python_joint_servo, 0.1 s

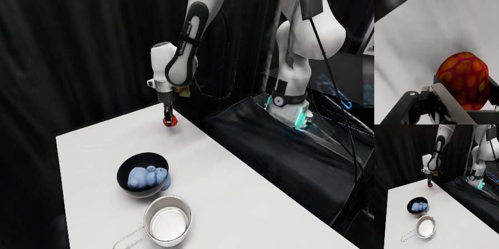R joints -27 25 -9 -134 10 159 -14, 403 -307 57, 0 0 -100, 49 87 0, 54. Camera 723 355 533, -44 -70 -56, -83 55 -3
arm.servo_j([-0.464, 0.433, -0.157, -2.336, 0.179, 2.772, -0.252])
arm.gripper.move(0.054)

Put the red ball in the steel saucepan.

arm.servo_j([-0.441, 0.418, -0.160, -2.341, 0.172, 2.762, -0.226])
arm.gripper.move(0.013)
